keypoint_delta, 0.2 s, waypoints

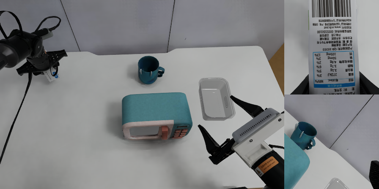R 185 453 200, -44 26 86, 68 -53 50, 96. L -349 612 460, -18 93 31, 87 0 50, 38. Camera 720, 0 87 49, 100 0 0

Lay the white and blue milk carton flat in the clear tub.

R489503504500502495475490495 L525472480511498499525501520
